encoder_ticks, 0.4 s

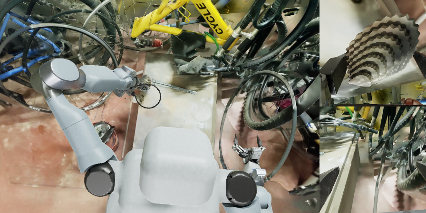R joints -146 70 60 133 36 16 -6, 252 -370 419, 95 0 -31, 0 -100 1, 101. L joints 127 58 -54 -101 62 -11 7, 527 161 311, 36 -26 -90, 60 80 1, 82. Camera -25 38 1526, 33 2 -94, 8 -100 1
392,2842,2732,3563,2460,2227,1975,101,3499,2703,1438,903,2751,1922,2129,82

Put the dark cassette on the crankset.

392,2842,2732,3563,2460,2227,1975,101,3383,2576,1621,739,2915,1999,2113,62
